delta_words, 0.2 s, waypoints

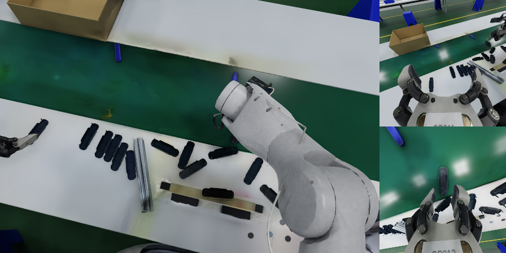R 154 923 380, 16 97 20, 80 0 -60, 39. L -397 726 321, 57 26 78, 81 1 -59, 126. Camera 975, 0 92 38, 100 0 0

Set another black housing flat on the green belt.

R right 9 down 1 near 18 ccw 2 tipright 1 open 1
